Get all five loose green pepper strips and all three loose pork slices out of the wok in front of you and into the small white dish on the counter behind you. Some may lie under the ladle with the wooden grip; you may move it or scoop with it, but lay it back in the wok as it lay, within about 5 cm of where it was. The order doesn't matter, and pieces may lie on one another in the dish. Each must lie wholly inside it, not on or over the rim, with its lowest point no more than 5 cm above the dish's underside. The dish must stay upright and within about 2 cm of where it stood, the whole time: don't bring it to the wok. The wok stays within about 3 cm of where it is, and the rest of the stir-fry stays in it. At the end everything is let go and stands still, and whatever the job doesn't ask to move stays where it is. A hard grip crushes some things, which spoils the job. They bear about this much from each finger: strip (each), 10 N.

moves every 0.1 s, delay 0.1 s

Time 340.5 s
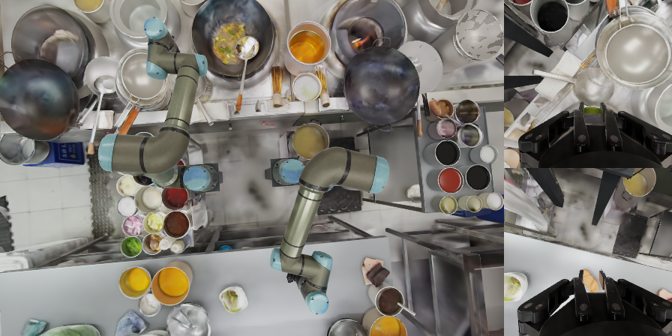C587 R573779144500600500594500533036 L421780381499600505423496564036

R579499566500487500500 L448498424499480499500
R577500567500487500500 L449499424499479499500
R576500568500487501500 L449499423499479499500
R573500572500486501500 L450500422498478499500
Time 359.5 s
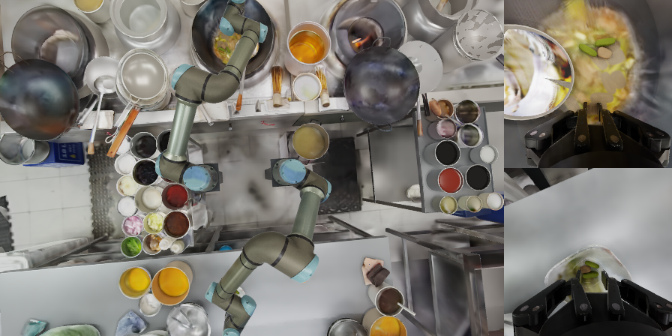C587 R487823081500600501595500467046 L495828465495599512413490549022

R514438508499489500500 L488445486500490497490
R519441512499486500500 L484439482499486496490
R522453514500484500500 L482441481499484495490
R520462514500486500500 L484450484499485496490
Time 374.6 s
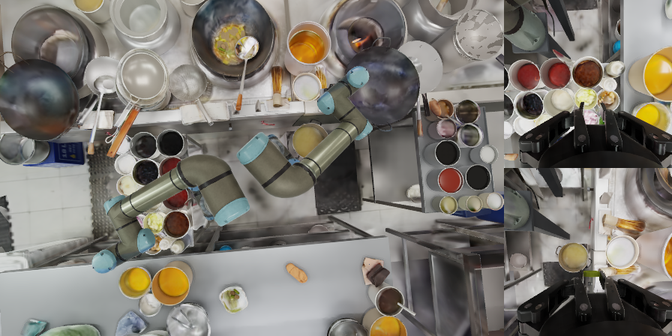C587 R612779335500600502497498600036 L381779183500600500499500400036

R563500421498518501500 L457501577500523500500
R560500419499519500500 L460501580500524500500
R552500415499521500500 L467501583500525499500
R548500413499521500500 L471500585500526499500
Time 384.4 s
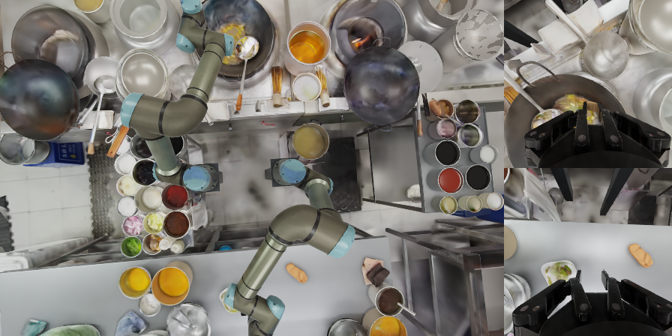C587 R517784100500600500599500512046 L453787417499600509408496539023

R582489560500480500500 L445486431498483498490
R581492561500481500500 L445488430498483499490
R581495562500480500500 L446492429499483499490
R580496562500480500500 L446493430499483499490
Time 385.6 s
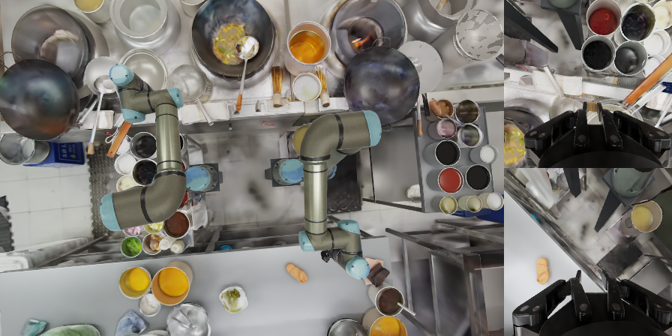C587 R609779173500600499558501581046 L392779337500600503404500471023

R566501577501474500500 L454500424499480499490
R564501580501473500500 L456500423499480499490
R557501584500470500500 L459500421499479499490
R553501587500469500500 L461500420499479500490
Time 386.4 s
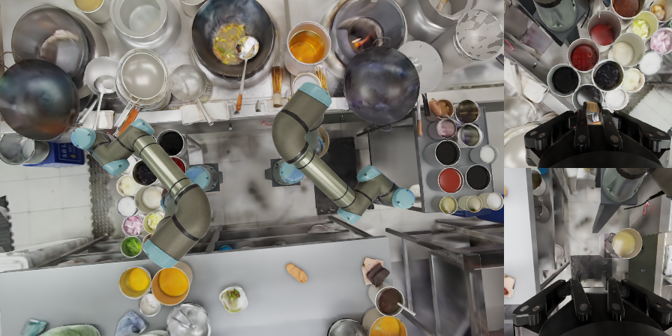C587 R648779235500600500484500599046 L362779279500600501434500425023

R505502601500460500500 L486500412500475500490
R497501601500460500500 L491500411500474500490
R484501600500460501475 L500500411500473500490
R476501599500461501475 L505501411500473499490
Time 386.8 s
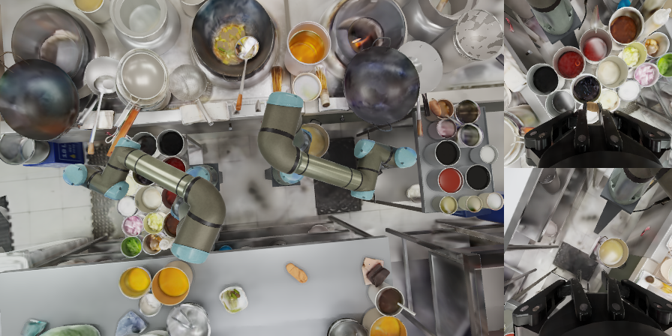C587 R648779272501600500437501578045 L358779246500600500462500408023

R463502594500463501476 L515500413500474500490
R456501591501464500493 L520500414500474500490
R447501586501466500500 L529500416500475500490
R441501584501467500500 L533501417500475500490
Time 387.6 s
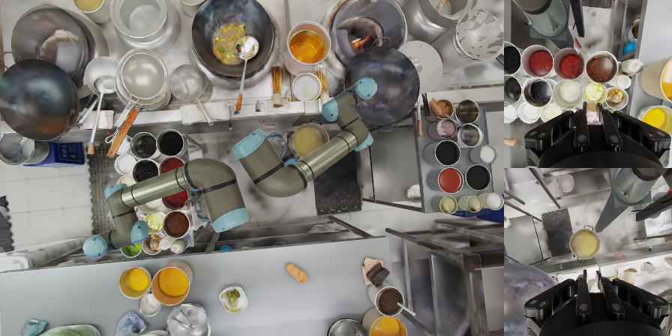C587 R609779335500600502400500504021 L379779186499600500524500403023

R424502568501476500500 L555500430500480500490
R422502566501476500500 L556500431500480500490
R421502565501477500500 L559501434500482500490
R420503564501477499500 L561501435501482500490
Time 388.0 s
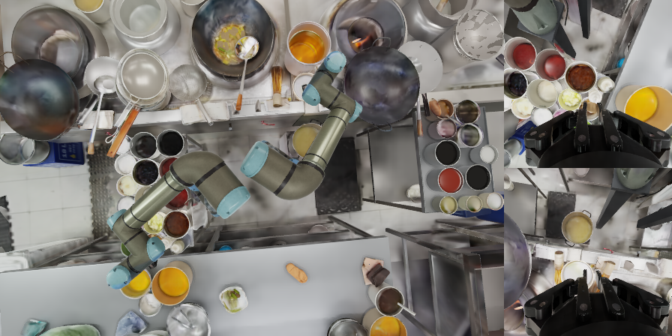C587 R585779357500600503403501477021 L397779163499600499544500410023

R419504563501478500500 L563501436501483500490
R418505561501478500500 L563501437500483500490
R418506560502479500500 L564502438499484500490
R417507560502479500500 L565503439499484500490
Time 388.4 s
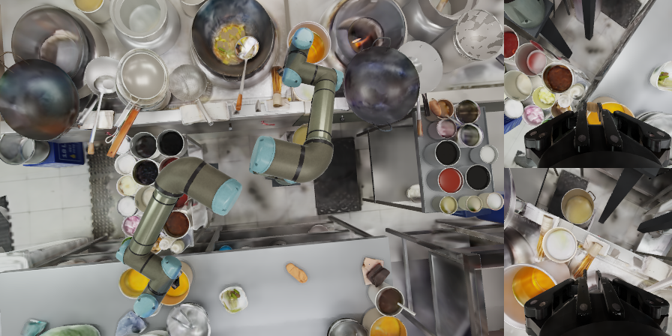C587 R556780380499600505413502451021 L420779139499600499563500422023

R417510559502480501500 L566505440500484500490
R417511558502479501500 L566507441499484500490
R416515557502480502500 L567510441498484501490
R416517557502479502500 L568511441498484501490
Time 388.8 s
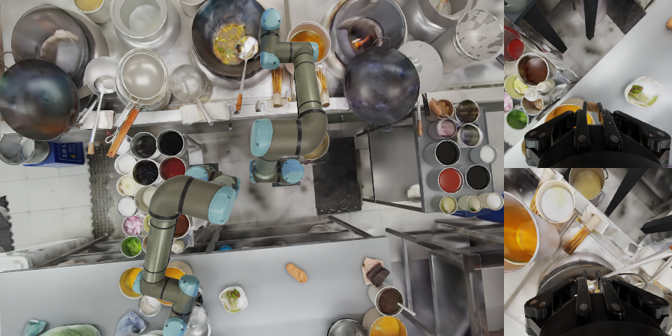C587 R526782402497600508429503430021 L443781117499600498578499437023

R416522556503480504500 L567516442497484502490
R416526555503480504500 L567519443496485503490
R421534551504481507500 L563527448494486504490
R425540548504481508500 L560532450493486504490
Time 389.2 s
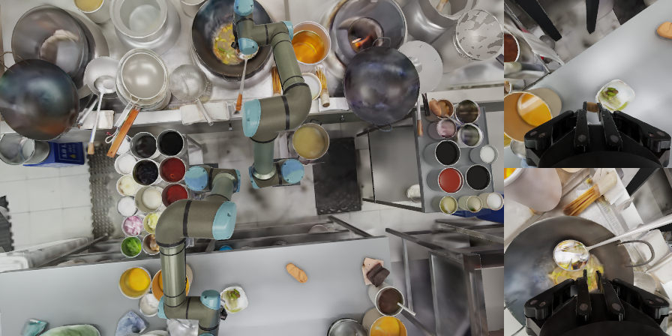C587 R492791426488599511451504413021 L471787093497600492590499456023

R443544536504485509500 L546536462492489504490
R456543528504488509500 L536535470492491504490
R476533514502493507500 L519526484494495503490
R486523508501496505500 L511519491497497502490
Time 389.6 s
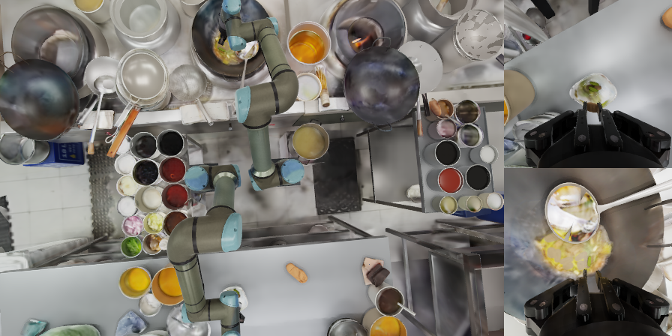C587 R475803436477596513465504406021 L484798082494598482594499466023

R495511502 L503509498
R498507501 L502506500
R500505499 L500502500
R500504499 L500502500
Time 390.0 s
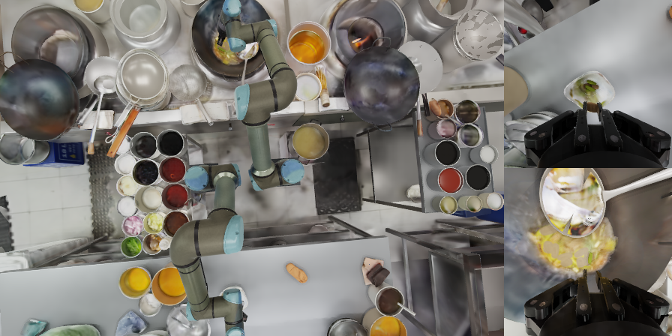C587 R473807438474596513467504406021 L486801080493598480595500468023

R500504499
R500503499 L500502500
R500502500
hold
hold
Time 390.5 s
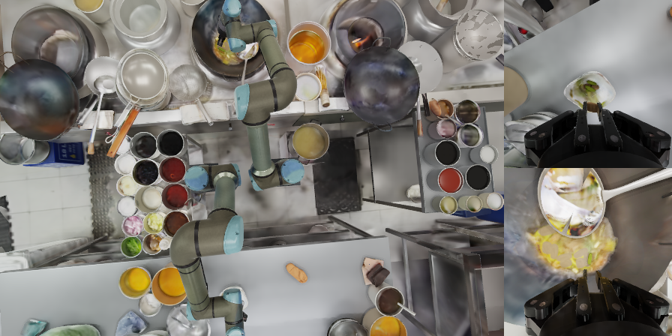C587 R473808438474596513467503406021 L486801080493598480595500468023

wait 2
R500502500 L500502500
R501504500 L500504500502500499490
R501511499501502498500 L500510501505500498490
R502516499501504496500 L500516501508500497490
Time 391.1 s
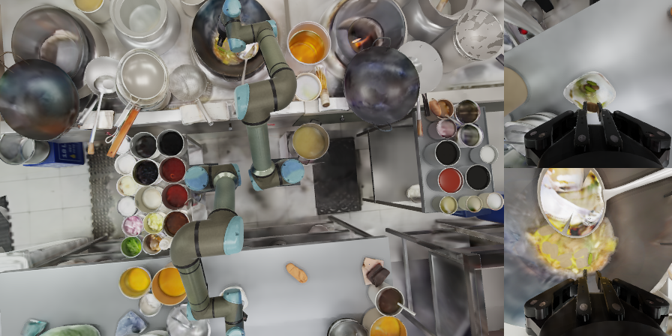C587 R473809438474596513466504406021 L486802080494598483595500468023

R502522498501505495500 L500524501510500497490
R502524499500504496500 L500529500511500496490
R501526499500504496500 L500532500509500497490
R500526500501504496500 L499533500507500497490
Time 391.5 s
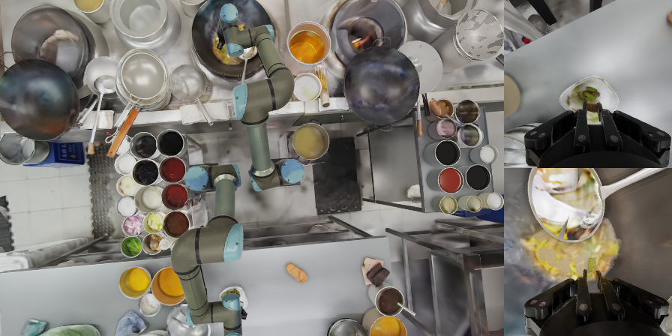C587 R474817438480597515461507408021 L486812081499600496595500468023

R499526500501503497500 L499532501504500499490
R498526501 L499532500503500499490
R497524502 L499528500
R497521503 L499526500
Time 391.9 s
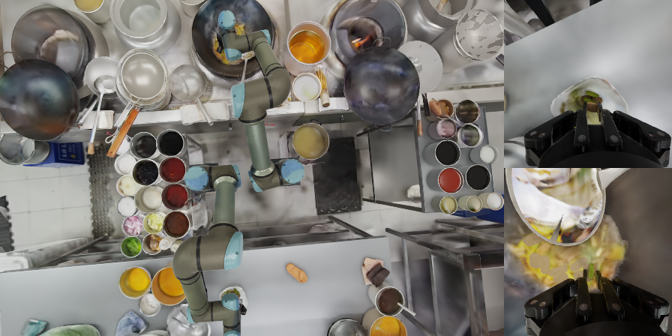C587 R473826438483597516459508409021 L486824081500600500595500468023

R498513503 L499517500
R499508502 L499511500
R499504501 L499505501500500500514
R500503500 L499503501500500500513
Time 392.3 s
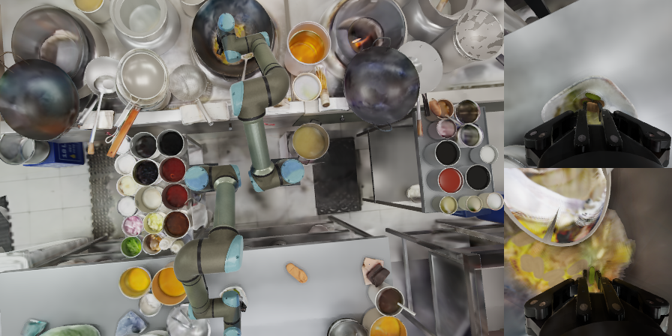C587 R473829439483597516459508409021 L486828081500600500595500468023

R500502500500500499487 L499501501500500500513
R500501500500500499487 L499501500500500500507
R500501500500500500489 L499497500
L499494500
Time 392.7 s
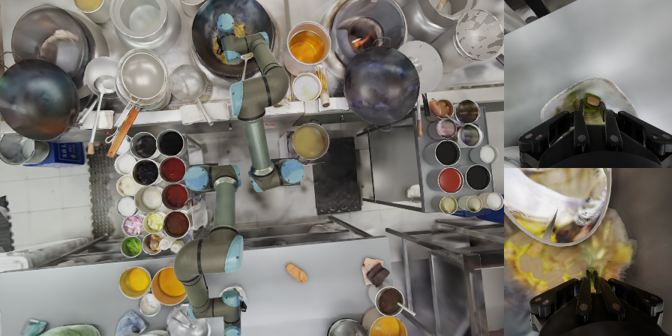C587 R472830439484597516459508409008 L486828081500600500595500468036

R501499501 L499480500
R504497501 L499468499
R507497502 L497452501500503500500
R509496504 L494446504500505500500
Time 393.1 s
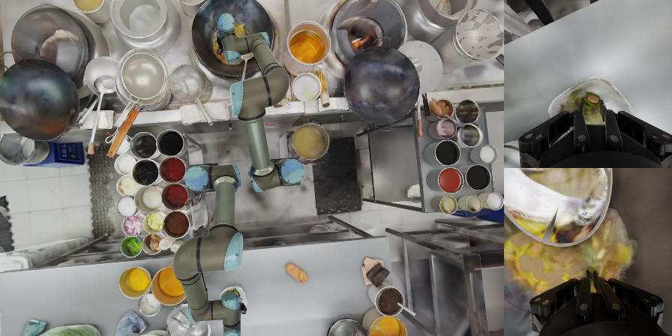C587 R473830439483597516459508409009 L486820082500600500594500467036

R508497503 L487441509499510500500
R506497503 L482444513499514500500
R503498502500500500512 L479455515499516500500
R501498501500500500512 L480465515500515500500
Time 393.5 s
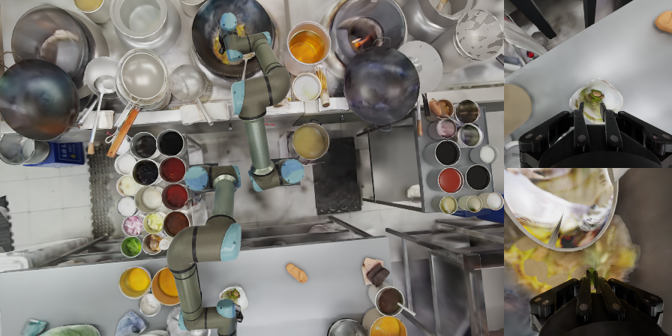C587 R476830440483597516459508409010 L480800086500600500588500453036

R500498501501500500511 L486479511500510500500
L491486507500507500500
R501495500 L497494503
R502490499 L498496501
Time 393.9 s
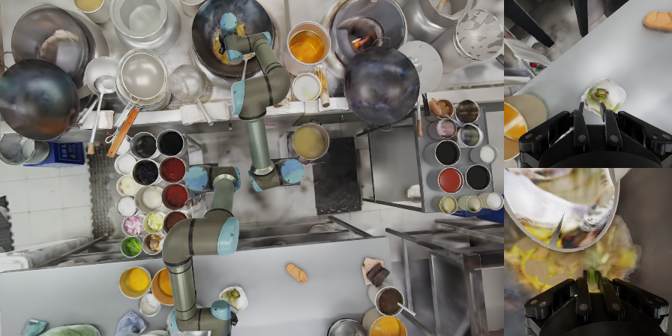C587 R476830440483597517459509409021 L476795089500600500583500444036

R504476497499508500500
R505465496499516500500
R504463497499530500500
R502470498500538501500
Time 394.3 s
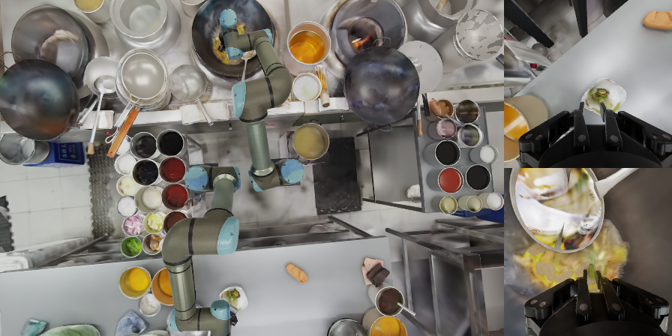C587 R477820439486597518444508418021 L476795089500600500583500444036

R501478499501544502525
R500481500502544502525
R499485501503544503524
R499486501503544504510
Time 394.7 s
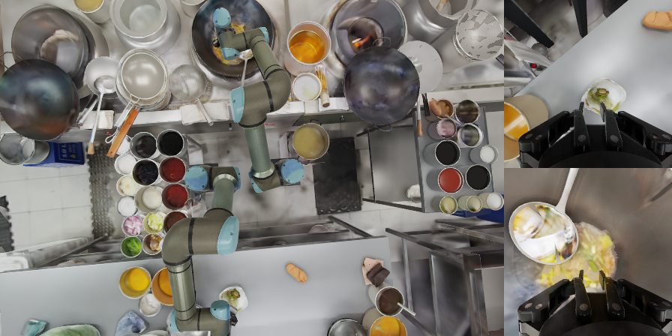C587 R477814439497597524408507461046 L476794089500600500583500444036

R498487502505544505500
R498488502505544505500
R498489503507541505500
R499491502507538505500
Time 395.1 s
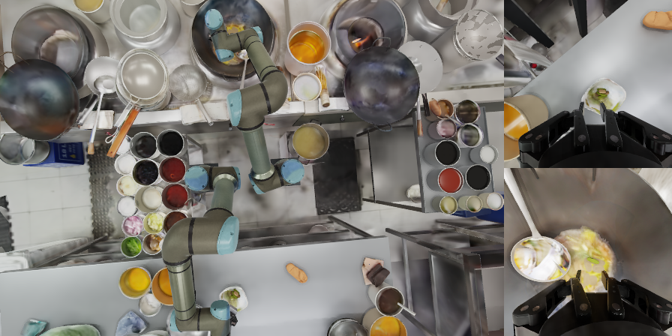C587 R477809439506595530401501516046 L476794089500600500583500444036

R499495501505526504500
R499497501503517503500
R499499501501506501500
R499500500501503500500
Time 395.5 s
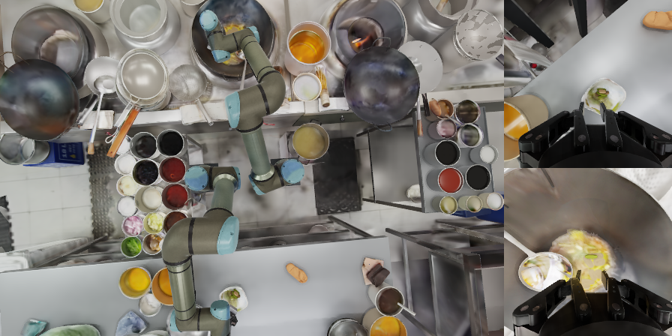C587 R477808440510594533409496541046 L476794089500600500583500444036

hold
hold
hold
hold
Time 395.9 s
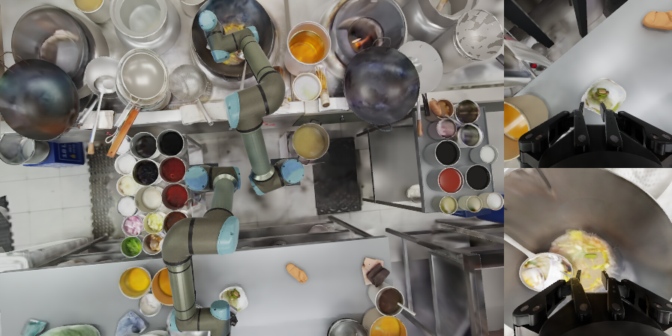C587 R477808440511594533409496541046 L476794089500600500583500444036

R500503500499500501500
R500504500
R499509500495498502500
R499511501493497502500
R498517502490497504500
R498520501490497504500
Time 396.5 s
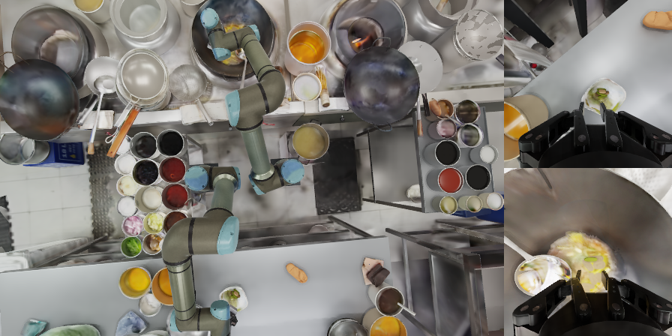C587 R476812439507597525408496539046 L476794089500600500583500444036

R498525502489497504500
R498526502490497504500
R499527503492498504500
R499527502494498503500
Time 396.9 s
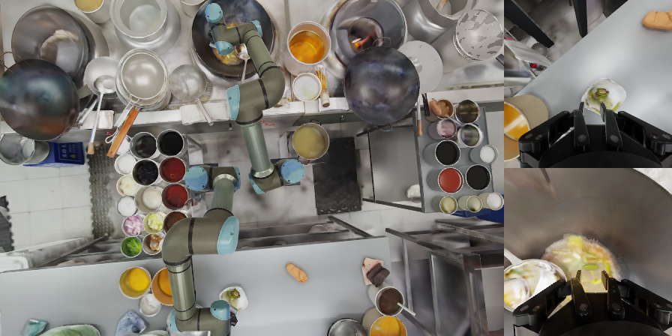C587 R476821440501599513407496536046 L476794089500600500583500444036

R500524502497499501500
R500522503
R500514503
R500510501
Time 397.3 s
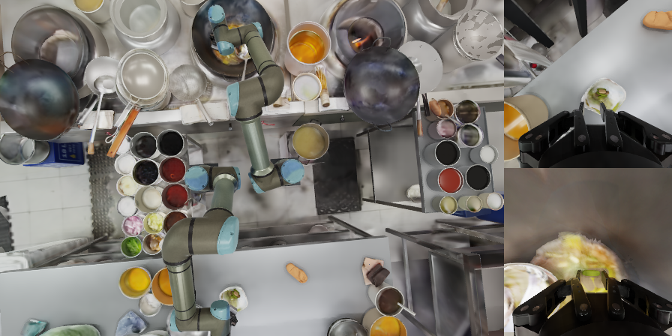C587 R475830441500599510407496535046 L476794089500600500583500444036

R500503501
R500502501
R500502501499500500491
R500502501499500500490
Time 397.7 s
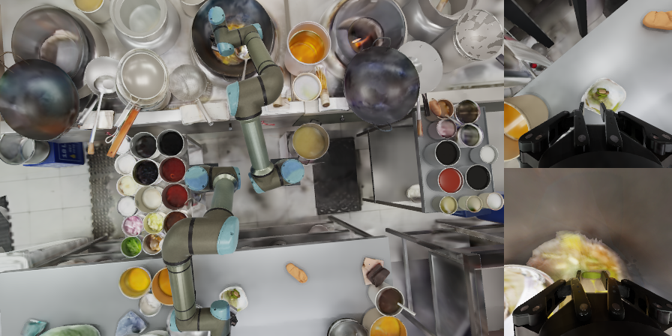C587 R475831441500599510407496535045 L476794089500600500583500444036

R500502500499500500491
R502502499
R502497499
R502491498
R506474495500503500500
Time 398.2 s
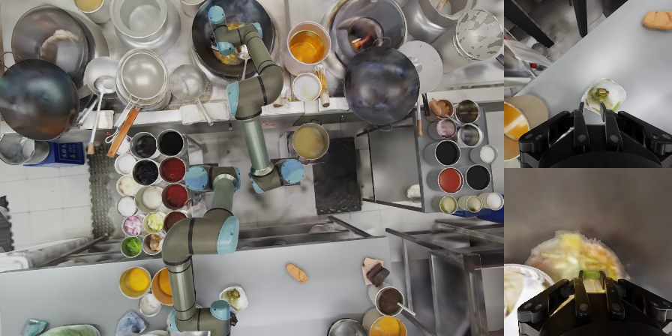C587 R475830441500600509407496535037 L476794089500600500583500444036

R508458495501505501500
R515441491501511501500
R520434488500514502500
R522436487500515502500
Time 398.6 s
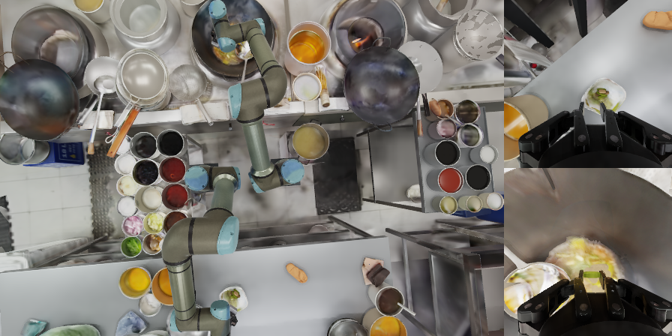C587 R479816438500600509410496543037 L476794089500600500583500444036

R520445489501514502500
R513464493501510501500
R509476496501506500500
R504490499
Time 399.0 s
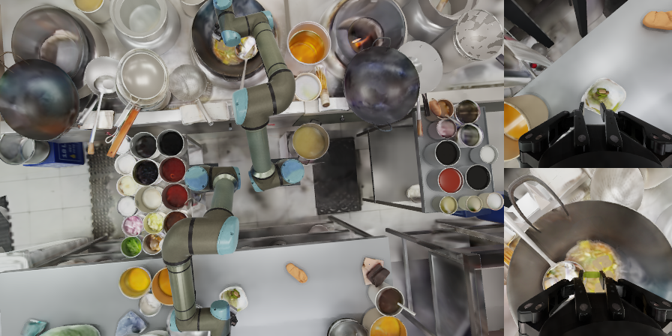C587 R485799434500600509418494557037 L476794089500600500583500444036

R502493500
R500496500
R500496500
R500496501
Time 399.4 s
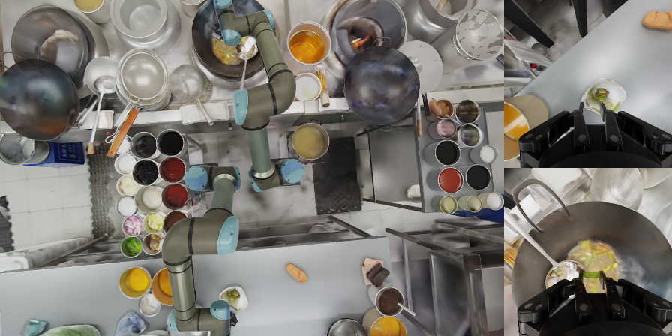C587 R486798434500600510418494558037 L476794089500600500583500444036

R501497500
R500498500
R500499500
hold
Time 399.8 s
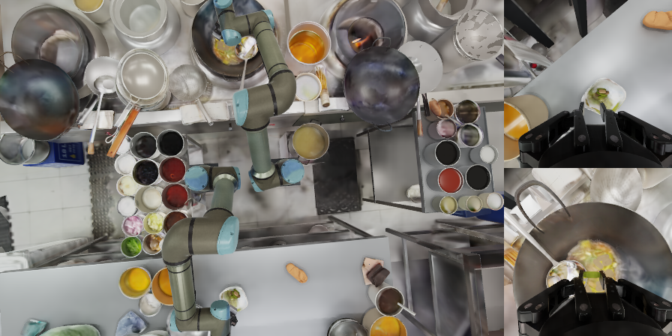C587 R486797434500600510418494558037 L476794089500600500583500444036

hold
R503496499500501501500 L497497503
R506493497 L495494505
R520483487499504501500 L484486514500503500500
R532478478499506500500 L475480521500506500500
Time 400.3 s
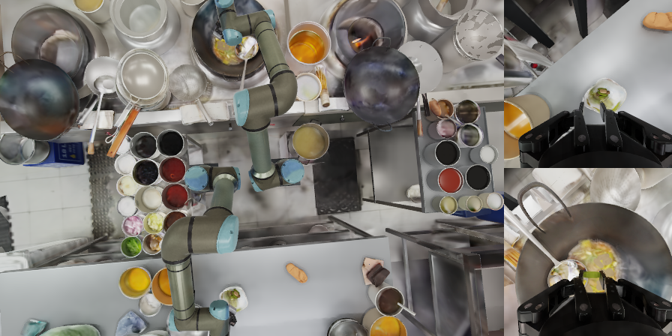C587 R487795433499600510419494559037 L475792090500600500583500444036

R553474463499510501500 L457476535500510500500
R565475455499512501500 L447477544500511500500
R577479446498513501500 L437482553500512500500
R579482445498514501500 L435485555500513500500
